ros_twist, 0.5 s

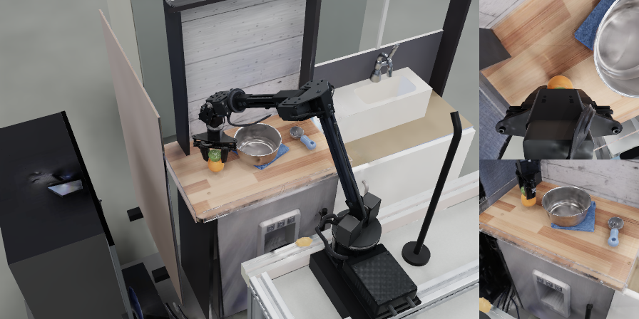R 349 157 48, 2 1 -100, -54 -84 -2, 31. Camera -556 498 985, 65 -29 -70, -41 -91 -1

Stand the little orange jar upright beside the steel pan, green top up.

twist: {linear: {x: 0.004, y: 0.001, z: -0.011}, angular: {x: 0.00, y: 0.00, z: 0.00}}
gripper: {position: 0.020}
